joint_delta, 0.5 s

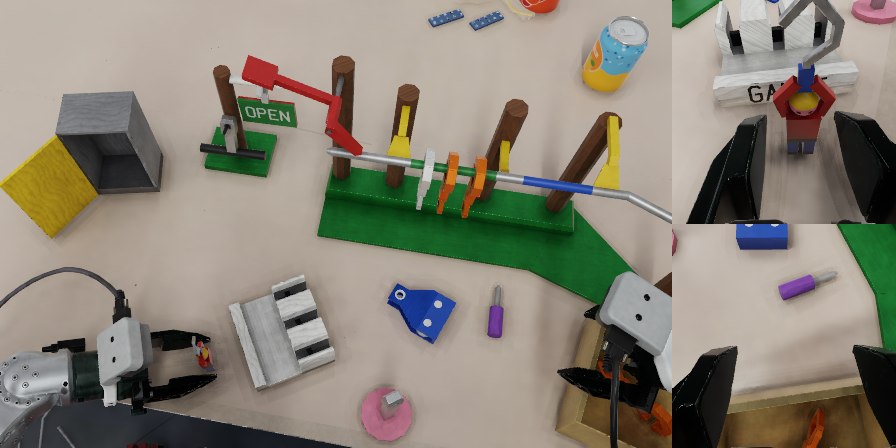R joints -80 -86 104 32 67 -17 72, 290 -262 86, 22 61 -76, 94 -34 1, 66. L joints 16 53 -6 -17 -32 -5 -47, 203 118 27, 43 -83 -34, -89 -46 0, 38. Camera 75 -59 662, 45 10 -89, 22 -97 0

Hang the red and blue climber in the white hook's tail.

R500500500500500500500501 L496499499503500497496468
